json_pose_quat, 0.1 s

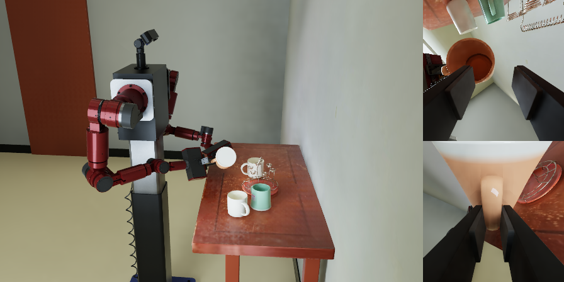R 343 -78 172, 71 68 -16, 29 -50 -81, 16. L 400 48 166, 48 -86 17, 80 50 33, 44. Camera 516 -1777 904, -10 93 -34, 99 10 0
{"right": {"position": [0.343, -0.078, 0.172], "rotation": [0.491, -0.759, 0.078, -0.420], "gripper": 0.016}, "left": {"position": [0.400, 0.048, 0.166], "rotation": [0.714, 0.417, 0.492, -0.272], "gripper": 0.044}}

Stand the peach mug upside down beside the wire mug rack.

{"right": {"position": [0.344, -0.094, 0.131], "rotation": [0.382, -0.806, -0.054, -0.450], "gripper": 0.000}, "left": {"rotation": [0.714, 0.417, 0.492, -0.271], "gripper": 0.043}}
